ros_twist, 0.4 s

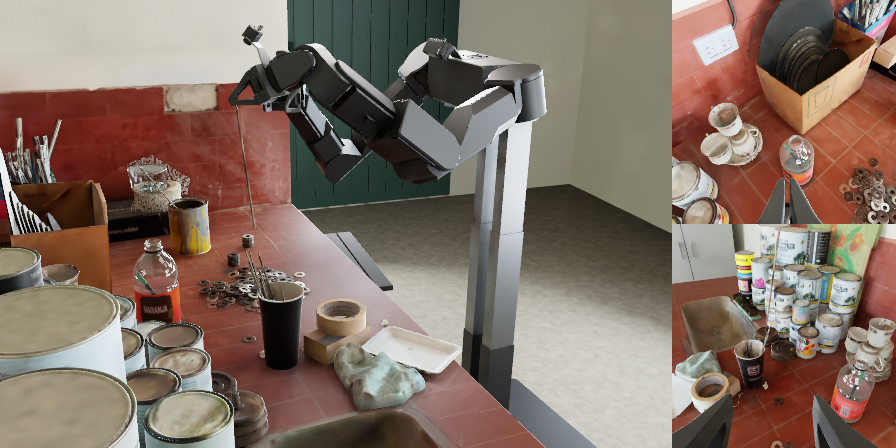R 614 -40 439, 50 85 -18, 86 -51 0, 46. L 787 250 521, 70 -54 -46, -64 -76 -8, 2. Base. Camera 1149 1647 792, -35 -87 -34, -93 38 0

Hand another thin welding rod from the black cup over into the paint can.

right_twist: {linear: {x: 0.000, y: 0.003, z: 0.005}, angular: {x: 0.03, y: -0.01, z: 0.01}}
right_gripper: {position: 0.046}
left_twist: {linear: {x: -0.005, y: -0.008, z: -0.008}, angular: {x: -0.05, y: 0.03, z: -0.02}}
left_gripper: {position: 0.000}
cmd_vel: {linear: {x: 0.000, y: 0.000}, angular: {z: 0.000}}
